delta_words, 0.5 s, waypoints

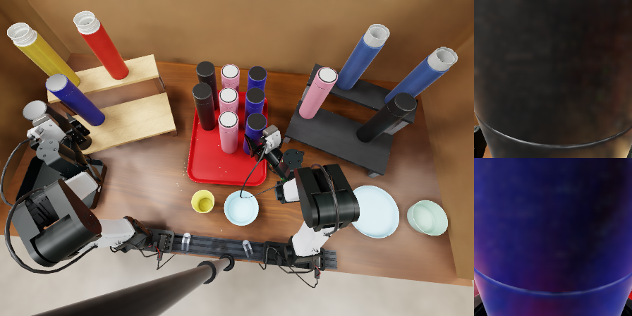R 71 722 358, -56 8 83, 83 1 56, 63. L -554 652 346, -61 8 79, 79 1 61, 93. Camera 866, 1 94 34, 100 -2 0

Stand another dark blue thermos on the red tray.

R right 0 open 25 L right 1 down 2 cw 1 close 62
